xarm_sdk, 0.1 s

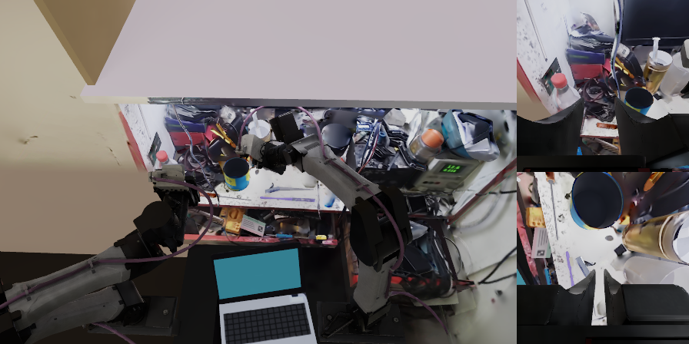R 407 -42 293, 31 58 -76, 95 -13 29, 10. L 297 167 413, 100 4 1, 4 -100 -3, 40. Camera -97 -42 1051, 54 3 -84, 3 -100 -1
right.set_servo_cartesian([407.2, -42.2, 292.9, 159.3, -36.0, 94.5])
right.set_gripper_position(103)
left.set_servo_cartesian([296.5, 167.4, 412.6, -66.0, -88.3, -111.9])
left.set_gripper_position(390)

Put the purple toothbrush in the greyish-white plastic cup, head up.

right.set_servo_cartesian([396.5, -65.1, 269.6, 165.7, -31.7, 91.4])
right.set_gripper_position(332)
left.set_servo_cartesian([296.6, 167.2, 412.6, -65.1, -88.4, -112.8])
left.set_gripper_position(389)
